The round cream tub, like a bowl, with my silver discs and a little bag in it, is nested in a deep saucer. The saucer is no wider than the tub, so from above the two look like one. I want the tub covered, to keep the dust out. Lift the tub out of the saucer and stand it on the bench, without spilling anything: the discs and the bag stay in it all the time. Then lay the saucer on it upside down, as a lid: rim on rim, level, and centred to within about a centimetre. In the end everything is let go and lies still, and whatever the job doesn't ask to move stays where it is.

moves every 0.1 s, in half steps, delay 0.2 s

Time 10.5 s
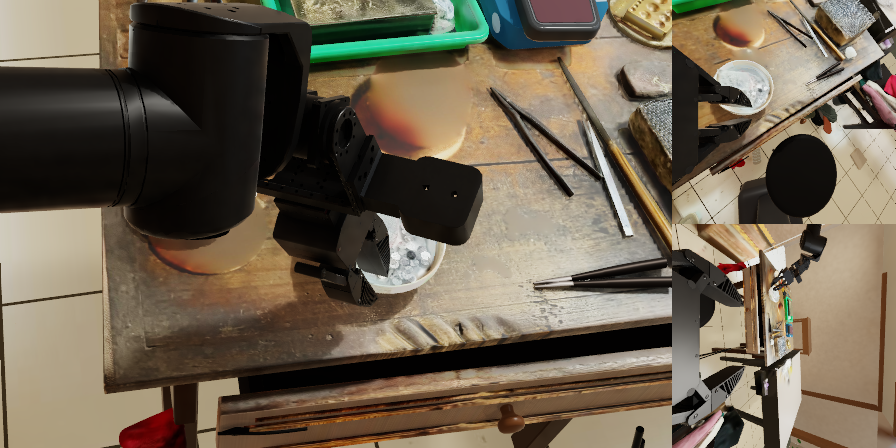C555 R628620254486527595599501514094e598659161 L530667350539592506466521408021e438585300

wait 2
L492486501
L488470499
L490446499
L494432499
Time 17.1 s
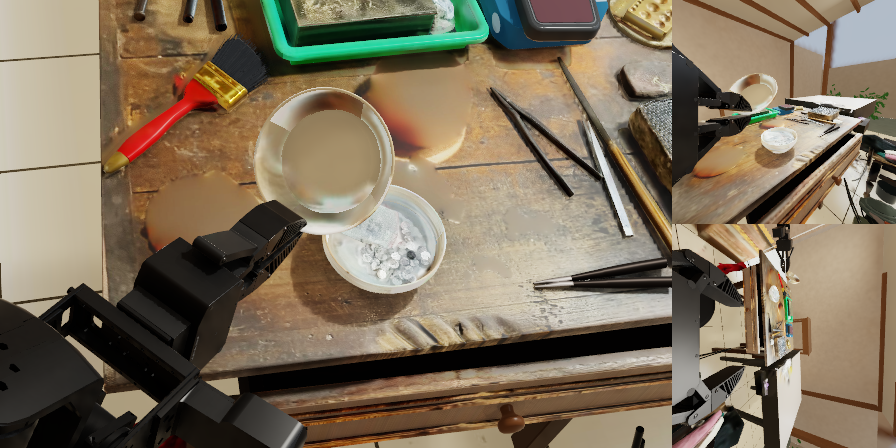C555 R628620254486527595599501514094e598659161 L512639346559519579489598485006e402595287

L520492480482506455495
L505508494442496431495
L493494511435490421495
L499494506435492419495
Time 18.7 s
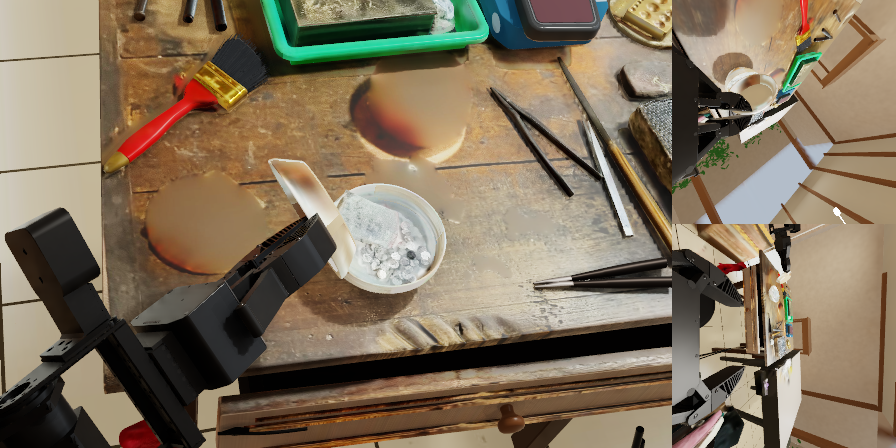C555 R628620254486527595599501514094e598659161 L515637343564508576538410477006e398628281

L502492496464496453495
L502492496489498485495
L500498500
hold
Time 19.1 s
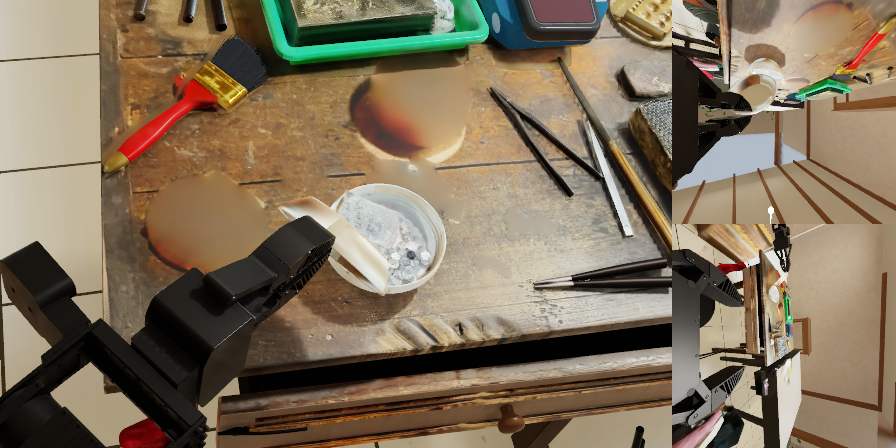C555 R628620254486527595599501514094e598659161 L516636342564507576505400505006e399633280

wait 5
L500512500511500491495
L500522500521500482495
L498534500509500489495
L498532500511500489495
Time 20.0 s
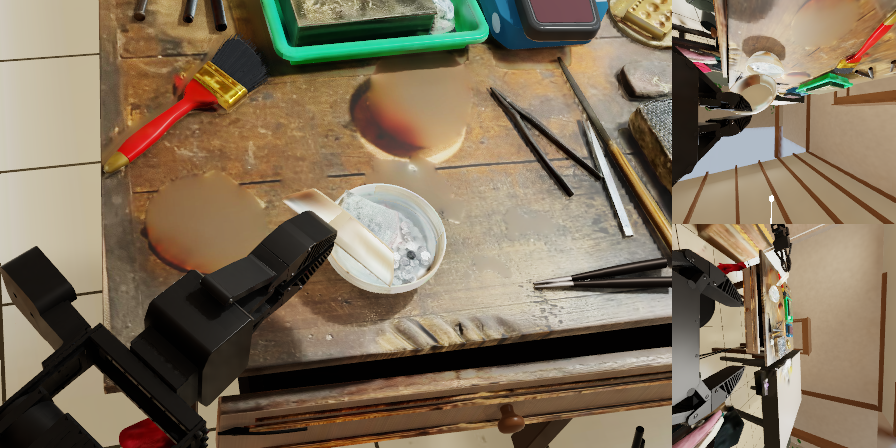C555 R628620254486527595599501514094e598659161 L516637342565496576497400496006e400636279

L498524500523500482495
L498532502513498491495
L498532502511498491495
L500522500521500482495
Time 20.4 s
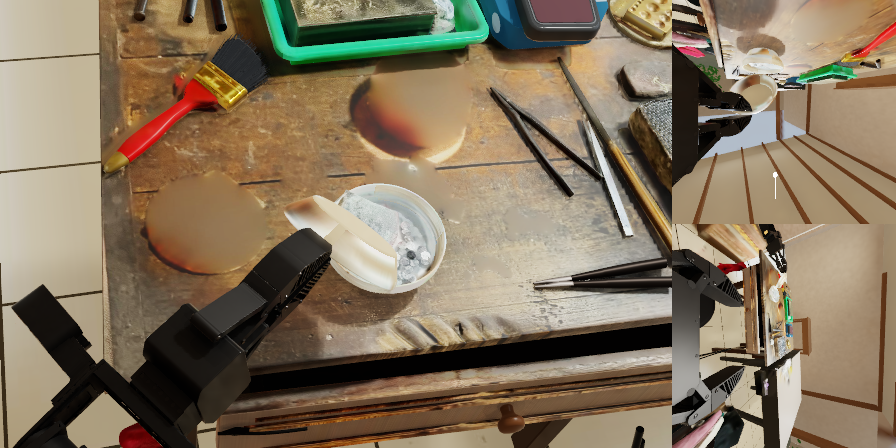C555 R628620254486527595599501514094e598659161 L516642342564482575489402487006e401642276

L498528502513500489495
L498526504
L498520502
L498518498498500502514
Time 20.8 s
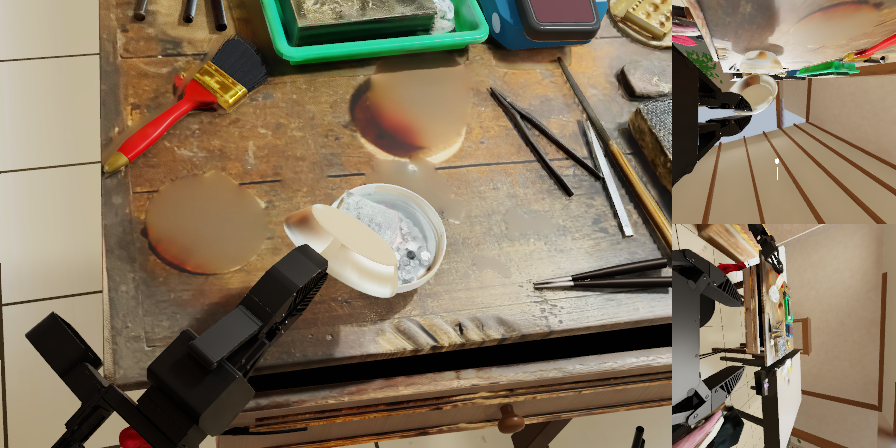C555 R628620254486527595599501514094e598659161 L516645342562470573480405477006e403646275

L496514494496500502507
L491510491496500502511
L491512489496500504506
L491520489495500506505
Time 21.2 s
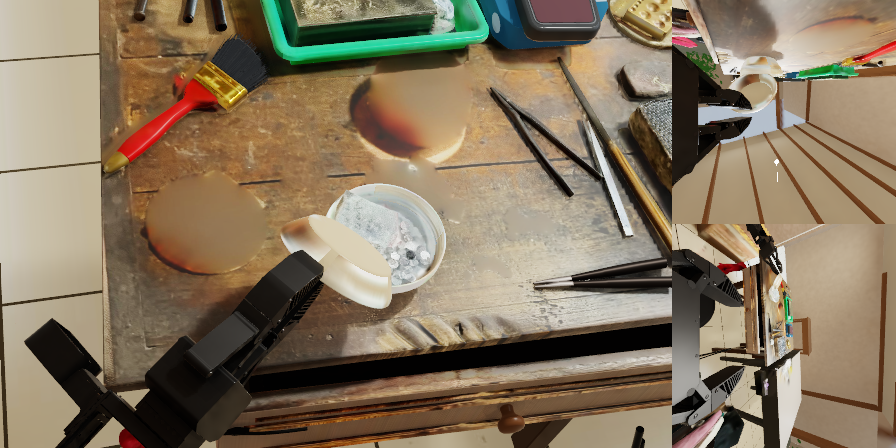C555 R628620254486527595599501514094e598659161 L515647341562471573481404478014e402646274

L491526489494500504500
L491530489494500504500
L491530491494500504500
L493530493495500506500
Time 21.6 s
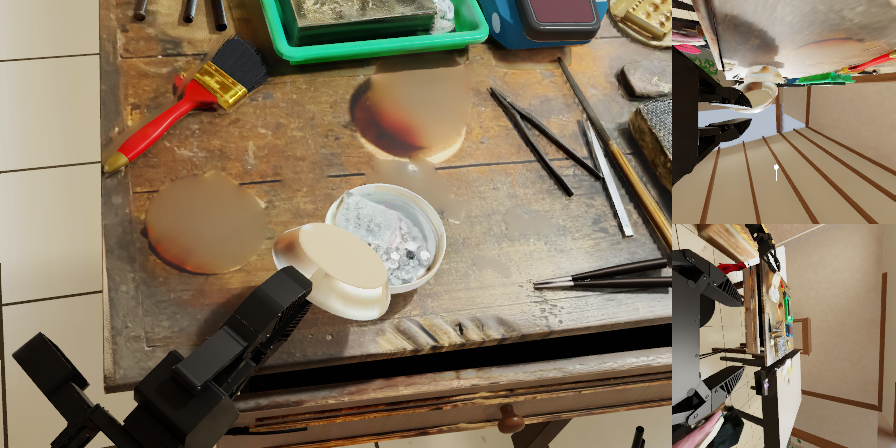C555 R628620254486527595599501514094e598659161 L513652339563476574484403482018e400646272

L495530492495500506500
L496530494494500504500
L496532496494500504500
L496534498495500506500
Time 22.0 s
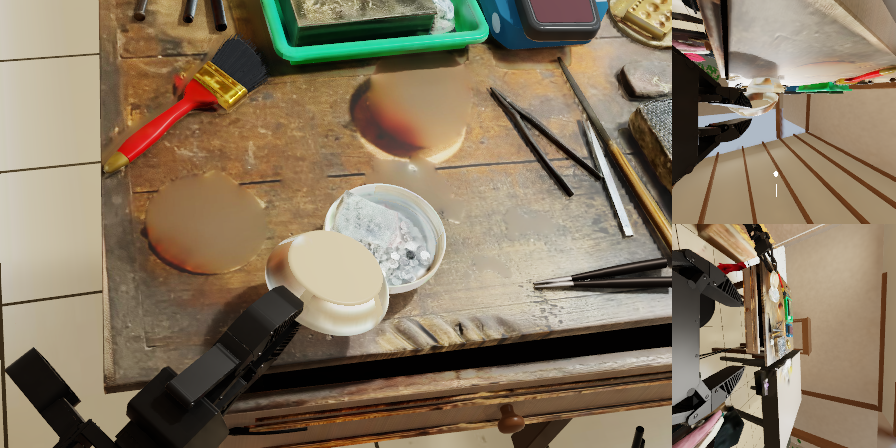C555 R628620254486527595599501514094e598659161 L513657338564481575488402486018e399646271

L498534498493500507500
L505522508493500507500
L511510515491500509500
L516500519493500507500
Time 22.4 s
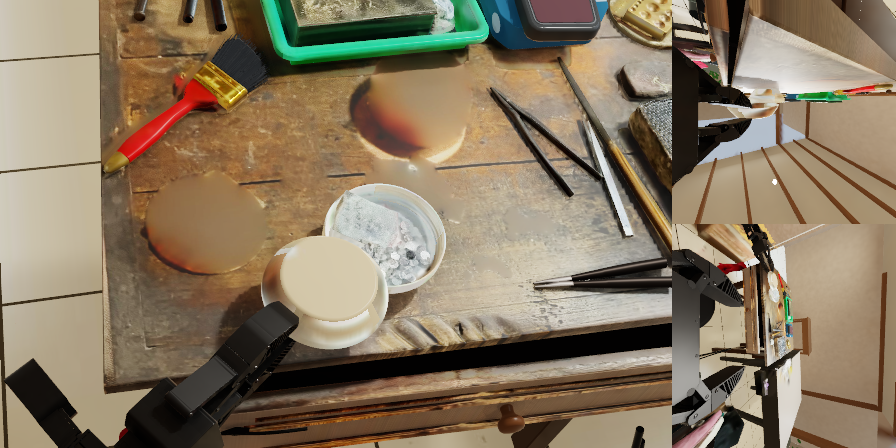C555 R628620254486527595599501514094e598659161 L513663338564488576492401491018e400646271

L509496511
L507498511496500504500
L509502515493500509500
L511498513493500507500
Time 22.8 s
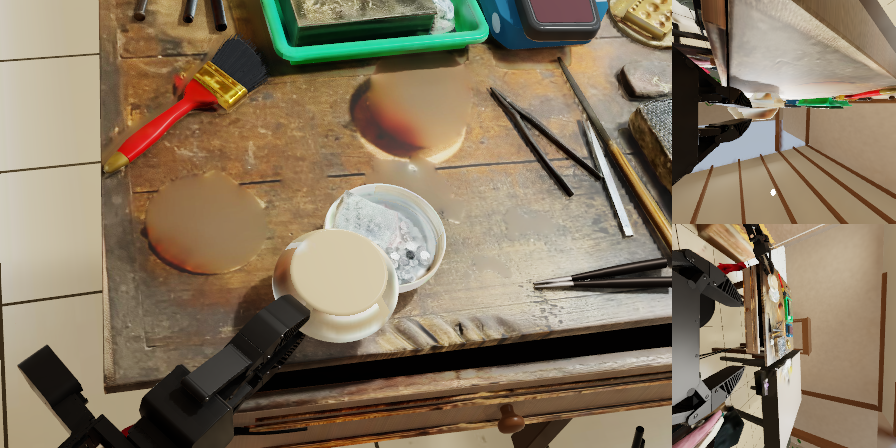C555 R628620254486527595599501514094e598659161 L515664341565494576496400496020e401645273

L509498511493500507500
L507498511493500507500
L507498511493500507500
L507498509493500507500
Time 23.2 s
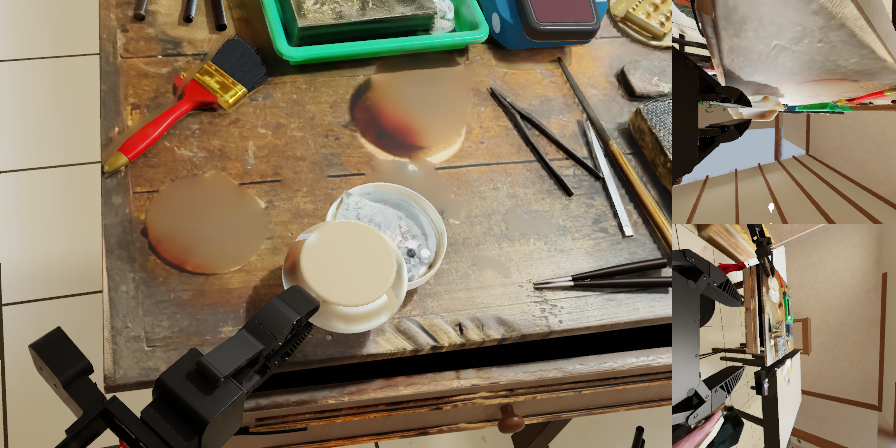C555 R628620254486527595599501514094e598659161 L517664343565502576501400502020e402644276

L504498506
L504498506498500502500
L505500508496500502500
L505500510496500504500
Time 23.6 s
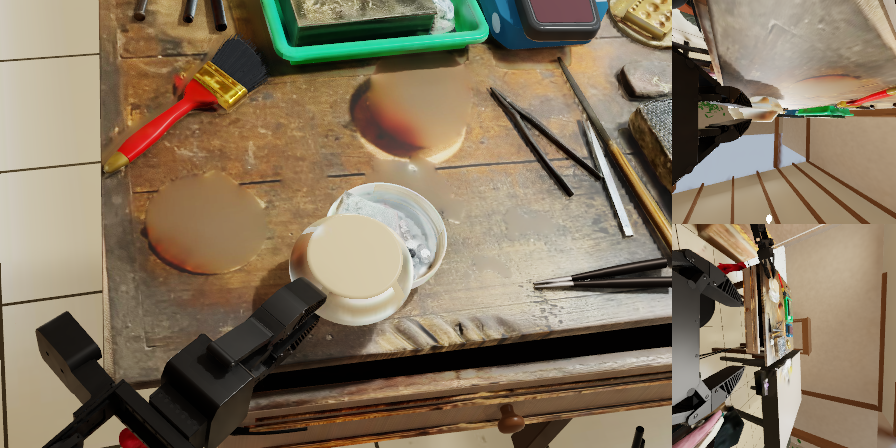C555 R628620254486527595599501514094e598659161 L518664344565507576505400505020e403643277

L505500510496500504500
L505498508496498504500
L505500508496498504500
L504498504
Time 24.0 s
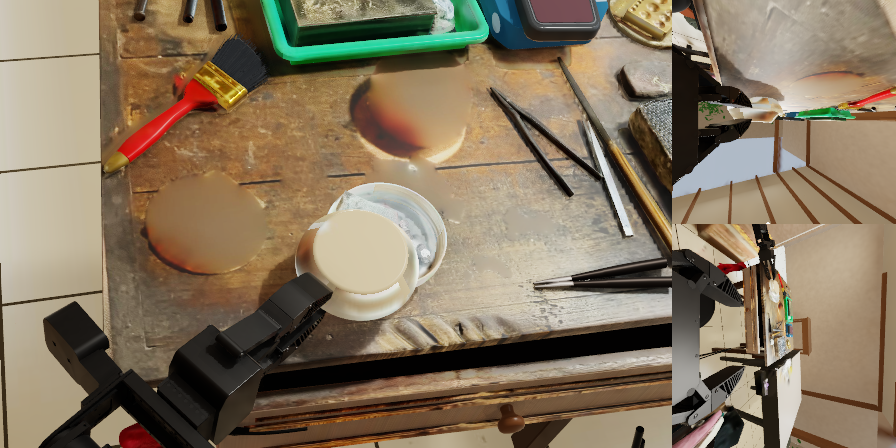C555 R628620254486527595599501514094e598659161 L519664346564512576508401509020e404642279

L502500504498500502500
L502500506496500502500
L505500508496500502500
L505498508496500504500
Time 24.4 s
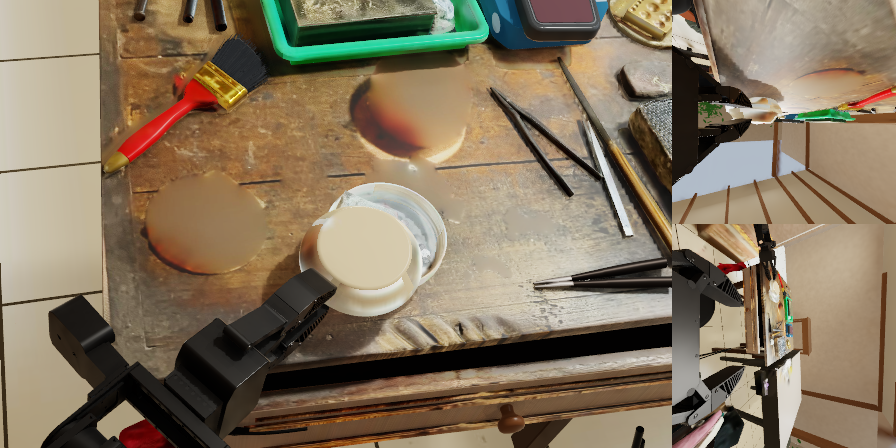C555 R628620254486527595599501514094e598659161 L520664347564514576509401511020e405642280

L505498510
L503496508
L500498504
hold
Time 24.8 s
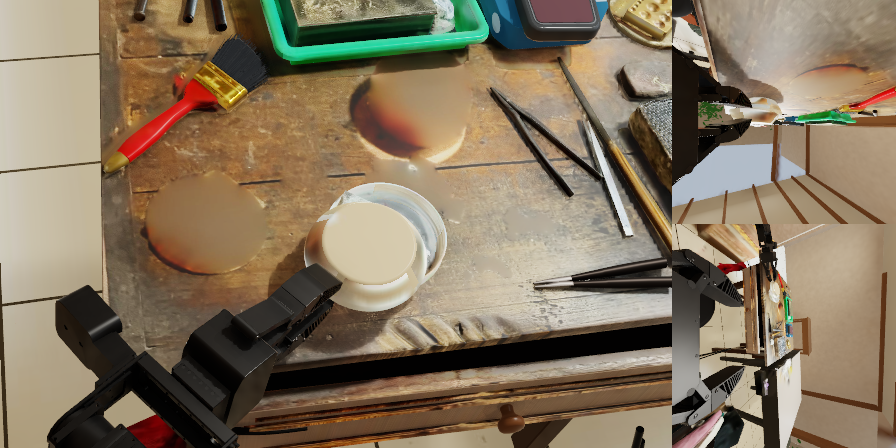C555 R628620254486527595599501514094e598659161 L521664348564517575511401513020e405641281

hold
hold
L509498509496500504500
L517498515493500507500
L517492517
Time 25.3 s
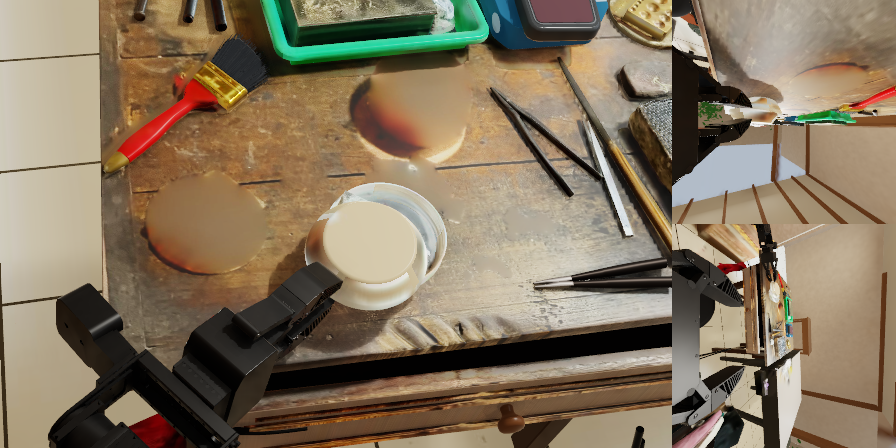C555 R628620254486527595599501514094e598659161 L521664348564519575512402515020e406641282

L511494517
L509498515
L509498513
L498508500493500507513
